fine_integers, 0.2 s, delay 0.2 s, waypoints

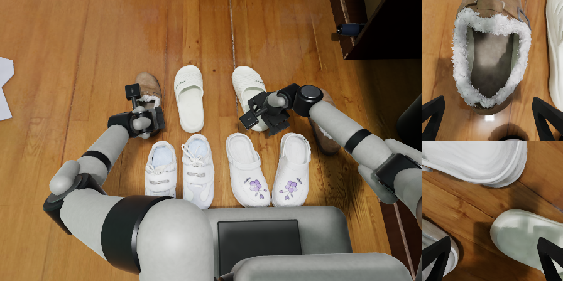R 479 -63 92, -6 14 -99, 85 53 2, 89. L 498 318 90, 50 1 -86, 14 -99 7, 89. Camera 50 128 988, 38 -2 -92, -3 -100 1
47864,-6263,9250,-14630,-26408,-1410,8929,49816,31759,9044,29906,2336,8093,8900

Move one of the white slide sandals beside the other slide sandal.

50040,-6390,7830,-20762,-22061,-2998,9000,49799,31765,9033,29908,2319,8168,9000
